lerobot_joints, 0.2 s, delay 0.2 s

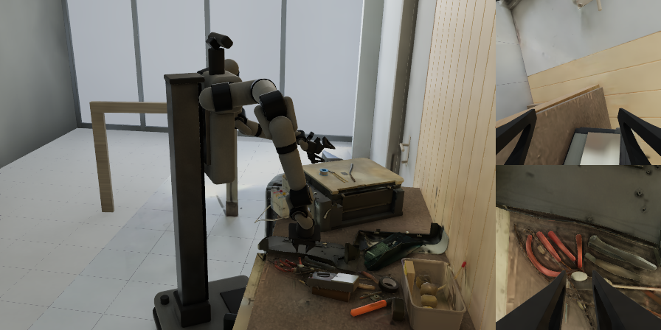R joints -8 99 -64 -93 16 -22 -22, 183 -439 79, 9 33 -94, 92 -40 -5, 28. L joints -14 22 -14 -67 92 2 4, 674 266 138, 91 -5 -42, 35 -45 82, 88. Torso joints 601. Base. Camera -488 -1720 906, 33 88 -34, 94 -35 0
{"right_j1.pos": -8.1, "right_j2.pos": 98.5, "right_j3.pos": -63.9, "right_j4.pos": -92.7, "right_j5.pos": 16.1, "right_j6.pos": -22.3, "right_j7.pos": -22.4, "right_grip.pos": 31, "left_j1.pos": -14.2, "left_j2.pos": 21.6, "left_j3.pos": -14.0, "left_j4.pos": -66.5, "left_j5.pos": 92.0, "left_j6.pos": 2.4, "left_j7.pos": 4.1, "left_grip.pos": 98, "t1.pos": 600.6, "forward.pos": 0.0, "left.pos": 0.0, "turn_left.pos": 0.0}

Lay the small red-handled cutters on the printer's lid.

{"right_j1.pos": -7.9, "right_j2.pos": 97.7, "right_j3.pos": -63.6, "right_j4.pos": -92.3, "right_j5.pos": 15.9, "right_j6.pos": -22.2, "right_j7.pos": -22.2, "right_grip.pos": 30, "left_j1.pos": -14.2, "left_j2.pos": 21.6, "left_j3.pos": -14.0, "left_j4.pos": -66.5, "left_j5.pos": 92.0, "left_j6.pos": 2.4, "left_j7.pos": 4.1, "left_grip.pos": 98, "t1.pos": 600.6, "forward.pos": 0.0, "left.pos": 0.0, "turn_left.pos": 0.0}
